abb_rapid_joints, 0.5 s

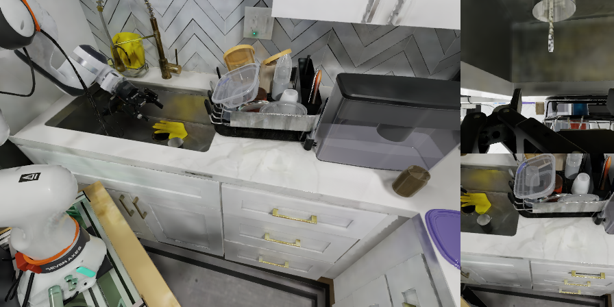R joints 62 26 -9 -111 -47 96 142, 441 274 234, 34 -79 -51, 92 40 0, 88. Camera 176 -466 782, 46 50 -73, 74 -67 0
MoveAbsJ [62.0,25.7,-9.1,-110.8,-46.5,95.7,141.6], vmax, fine, tool0;
g_MoveTo 87.8;

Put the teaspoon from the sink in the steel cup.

Stop;
